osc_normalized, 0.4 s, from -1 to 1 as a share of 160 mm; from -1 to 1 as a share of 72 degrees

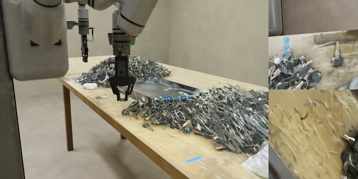R 213 -200 64, 0 -1 -100, 80 -59 1, 20. L 291 449 107, 0 0 -100, 8 100 0, 31. Camera -143 -946 298, 46 85 -25, 88 -47 0

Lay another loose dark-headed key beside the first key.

[-0.008, 0.677, -0.016, 0.000, -0.001, -0.513, 0.56, 0.000, 0.000, 0.000, 0.000, 0.000, 0.000, 0.06]
